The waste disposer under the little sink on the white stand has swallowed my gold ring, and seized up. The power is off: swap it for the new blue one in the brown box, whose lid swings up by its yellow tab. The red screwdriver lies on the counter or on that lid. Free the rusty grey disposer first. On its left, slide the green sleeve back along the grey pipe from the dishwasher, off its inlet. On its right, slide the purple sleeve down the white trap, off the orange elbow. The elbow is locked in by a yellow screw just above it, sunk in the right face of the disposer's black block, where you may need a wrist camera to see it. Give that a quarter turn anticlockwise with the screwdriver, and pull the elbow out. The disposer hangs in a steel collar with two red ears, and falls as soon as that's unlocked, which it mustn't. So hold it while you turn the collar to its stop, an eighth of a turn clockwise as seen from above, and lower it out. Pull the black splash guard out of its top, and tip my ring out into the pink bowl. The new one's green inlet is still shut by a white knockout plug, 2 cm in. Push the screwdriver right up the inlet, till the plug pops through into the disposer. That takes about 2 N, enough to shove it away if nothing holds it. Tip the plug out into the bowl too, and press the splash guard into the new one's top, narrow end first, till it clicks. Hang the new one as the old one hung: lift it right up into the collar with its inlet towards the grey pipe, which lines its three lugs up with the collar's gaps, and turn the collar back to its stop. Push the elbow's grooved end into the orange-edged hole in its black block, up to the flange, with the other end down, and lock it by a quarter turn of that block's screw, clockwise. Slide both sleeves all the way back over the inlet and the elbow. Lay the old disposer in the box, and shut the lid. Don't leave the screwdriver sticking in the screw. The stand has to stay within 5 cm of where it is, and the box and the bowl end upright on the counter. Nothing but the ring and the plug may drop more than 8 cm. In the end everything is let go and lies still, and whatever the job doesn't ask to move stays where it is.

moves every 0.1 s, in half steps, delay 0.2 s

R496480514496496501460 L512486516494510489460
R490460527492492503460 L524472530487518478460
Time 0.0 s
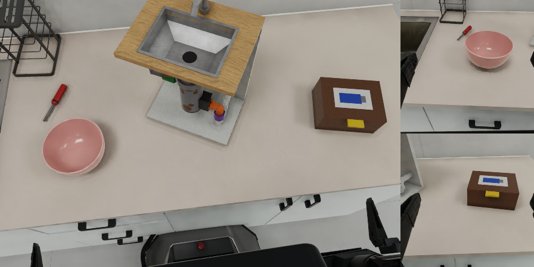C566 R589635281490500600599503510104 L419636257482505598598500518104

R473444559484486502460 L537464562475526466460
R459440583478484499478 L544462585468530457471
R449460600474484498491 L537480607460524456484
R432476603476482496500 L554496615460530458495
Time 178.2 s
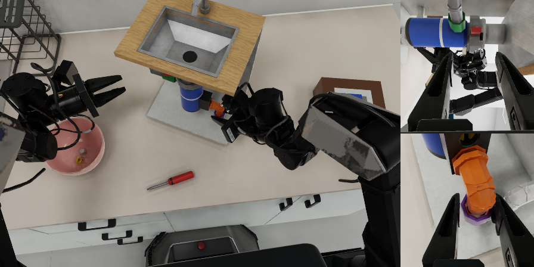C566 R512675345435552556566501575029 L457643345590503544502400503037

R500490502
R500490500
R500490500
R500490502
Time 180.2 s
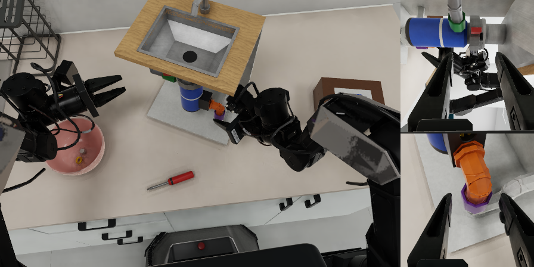C566 R517671340435553555565501576044 L457643345590503544502400503037

R560422450
R549432459
R537442469
R521468483
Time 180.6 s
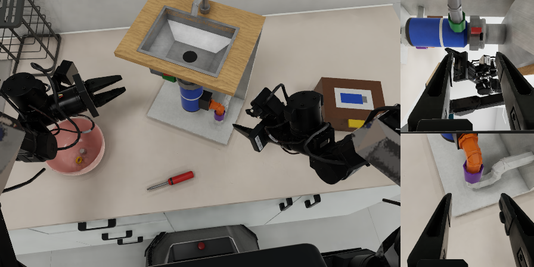C566 R528658332435552556566501575044 L457643345590503544502400503037

R509486493
hold
hold
R500504498
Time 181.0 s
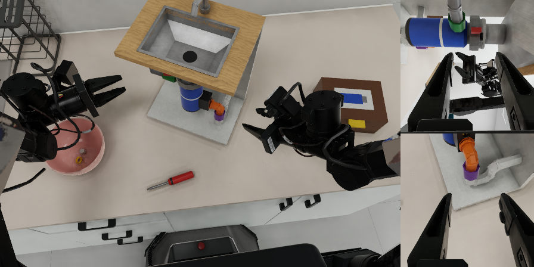C566 R530654330435551556566501575044 L457643345590503544502400503037

hold
hold
hold
hold
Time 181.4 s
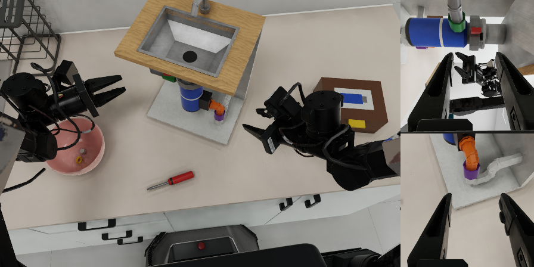C566 R530654330435551556566501575044 L457643345590503544502400503037

hold
hold
hold
hold
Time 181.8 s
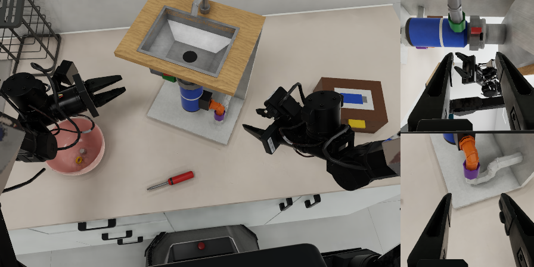C566 R530655330435551556566501575044 L457643345590503544502400503037

hold
hold
hold
hold
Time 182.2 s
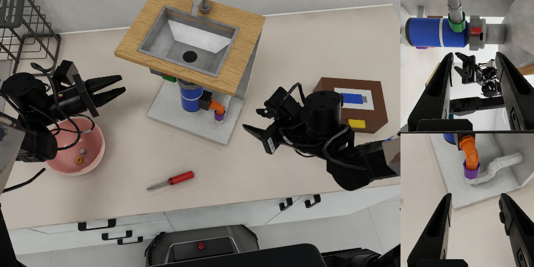C566 R530655330435551556566501575044 L457643345590503544502400503037

done
